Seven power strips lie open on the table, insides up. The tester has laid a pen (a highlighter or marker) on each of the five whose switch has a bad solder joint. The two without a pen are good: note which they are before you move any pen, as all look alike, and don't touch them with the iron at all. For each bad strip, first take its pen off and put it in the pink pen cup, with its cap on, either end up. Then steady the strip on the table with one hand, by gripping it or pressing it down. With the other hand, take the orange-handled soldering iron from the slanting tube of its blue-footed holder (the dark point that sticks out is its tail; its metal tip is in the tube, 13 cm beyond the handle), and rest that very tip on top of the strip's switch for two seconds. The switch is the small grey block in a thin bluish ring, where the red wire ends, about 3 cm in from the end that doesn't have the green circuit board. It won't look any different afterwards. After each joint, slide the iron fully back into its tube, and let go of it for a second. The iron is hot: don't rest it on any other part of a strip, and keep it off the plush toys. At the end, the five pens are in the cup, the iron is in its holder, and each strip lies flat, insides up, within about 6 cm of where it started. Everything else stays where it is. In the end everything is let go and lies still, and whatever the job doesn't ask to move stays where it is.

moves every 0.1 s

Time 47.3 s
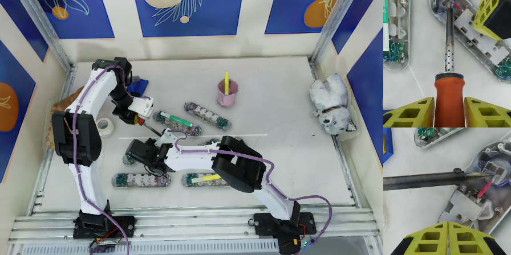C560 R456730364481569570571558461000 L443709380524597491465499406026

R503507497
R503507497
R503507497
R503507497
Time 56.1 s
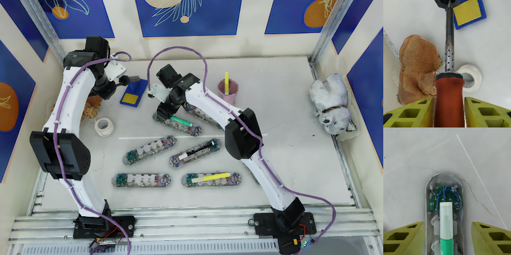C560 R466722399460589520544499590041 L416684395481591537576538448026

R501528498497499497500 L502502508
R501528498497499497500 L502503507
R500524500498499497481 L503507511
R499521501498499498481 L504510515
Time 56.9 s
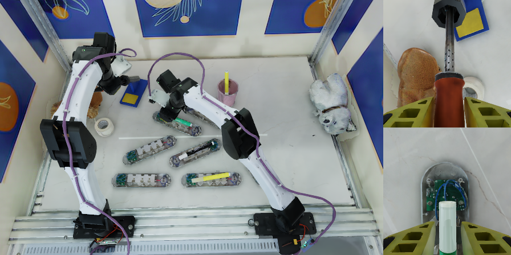C560 R467731398463591517543501590023 L419690405481592536575537445026

L508521526
L507518522
L507515519498501501490
L507516520
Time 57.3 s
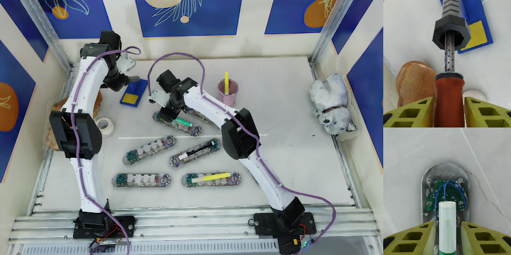C560 R467731398463591517543501590023 L421695412482592535575536444026

L506517517
L505512511
L503509508
L503508508
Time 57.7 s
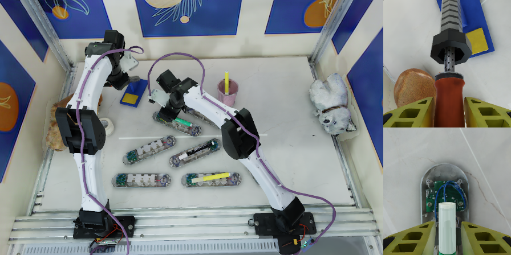C560 R467731398463591517543501590023 L422697415482592534574536444026

L503510509
L504511510499501500490
L504510510
L504510511
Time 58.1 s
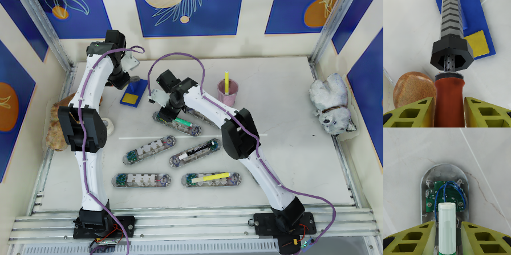C560 R467731398463591517543501590023 L422699417482592534574536443026

R500500500500500500485 L504509510
R500500500500500500485 L503507507
R500500499499500500493 L503505505
R500500499499500500495 L503504504
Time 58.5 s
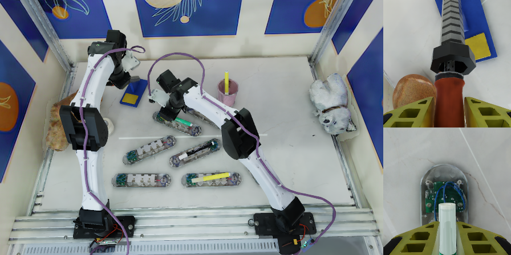C560 R467731398463591518543500590014 L422700418482592534574536443026

R500500499499500500495 L503504504
R500500498499500500495 L503504504
L503504504
L503503503
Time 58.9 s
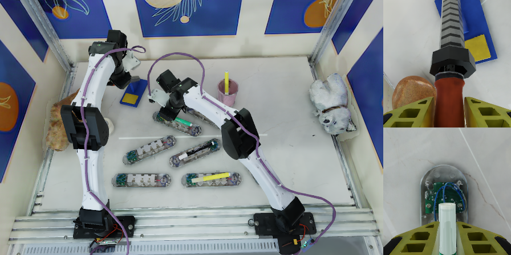C560 R466731399463591518543500590014 L423701419482592534574535443026

L502502501
hold
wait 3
R500490499501500501490 L500501500500500500521
R499481500502500502490 L500500500500500501521
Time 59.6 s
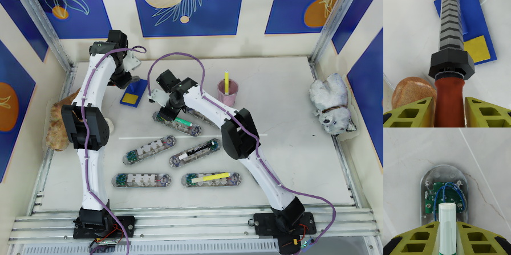C560 R466731399463591518543500590013 L423701419482592534574536443035

R494468506506500506490 L500500500500500500519
R490456513510500509490
R487449516512501511490 L498501499
R485435520517501515490 L498501499
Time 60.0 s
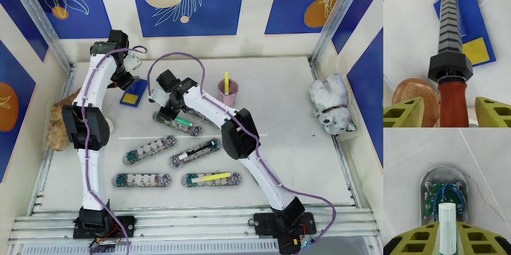C560 R466730399462591519543500590013 L424701419482592534574536443045

R483421524521502519490 L498501499
R486424521519502517490 L498501499
R486421522519503518490 L498501499
R498424518520505519490 L500499504502500500500
